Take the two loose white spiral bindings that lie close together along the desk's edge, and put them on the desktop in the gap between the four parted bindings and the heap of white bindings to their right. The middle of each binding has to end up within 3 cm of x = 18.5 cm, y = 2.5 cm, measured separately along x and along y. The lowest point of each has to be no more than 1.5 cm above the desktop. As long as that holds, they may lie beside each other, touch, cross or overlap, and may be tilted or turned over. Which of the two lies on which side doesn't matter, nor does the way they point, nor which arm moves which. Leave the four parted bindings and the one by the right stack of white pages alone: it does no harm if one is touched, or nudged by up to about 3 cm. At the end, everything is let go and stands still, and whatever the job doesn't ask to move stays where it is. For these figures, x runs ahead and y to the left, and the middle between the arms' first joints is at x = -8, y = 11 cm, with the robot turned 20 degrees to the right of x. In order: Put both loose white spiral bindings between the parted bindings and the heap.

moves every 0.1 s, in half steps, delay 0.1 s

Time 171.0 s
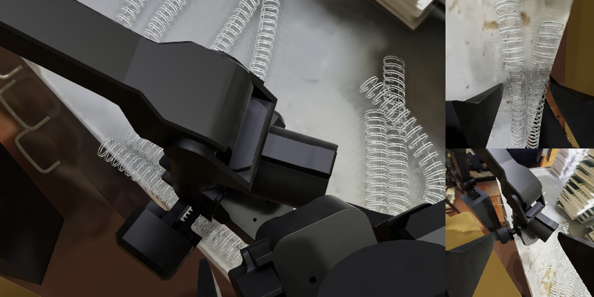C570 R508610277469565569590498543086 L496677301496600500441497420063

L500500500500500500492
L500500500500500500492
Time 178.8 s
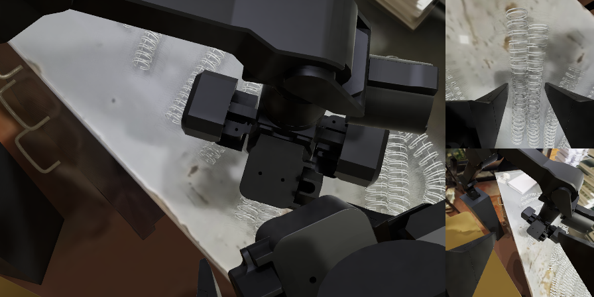C570 R508610277469565569590498543086 L514674313494600501404494528051

L503476501500500496500
L503468501500500493500
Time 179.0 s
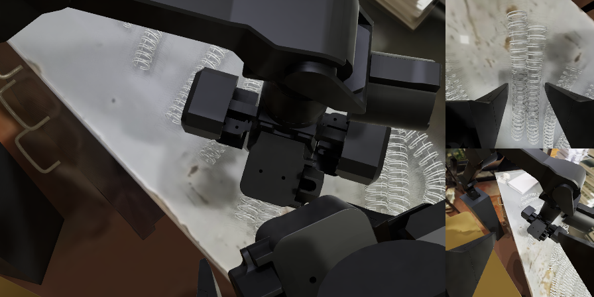C570 R508610277469565569590498543086 L515672313495600500404495528051

L498474501
L498474501499500494536
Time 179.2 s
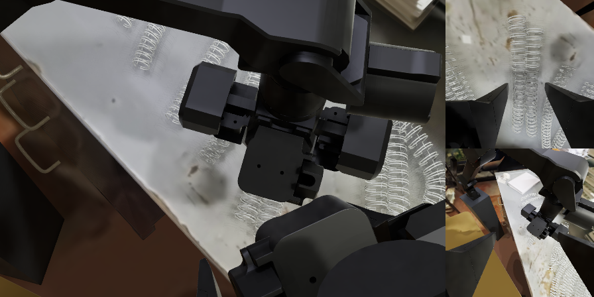C570 R508610277469565569590498543086 L515669313498600500404498528051

L496472500499500491536
L496470500500500488522
